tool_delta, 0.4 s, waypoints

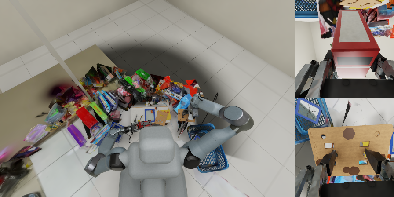R 355 1249 477, -5 100 0, -99 -5 9, 62. L -53 1376 431, 95 9 30, -30 0 95, 50. Camera 1647, 0 88 47, 100 1 0

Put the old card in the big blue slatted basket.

R542356469510495534495 L500500500500500500459
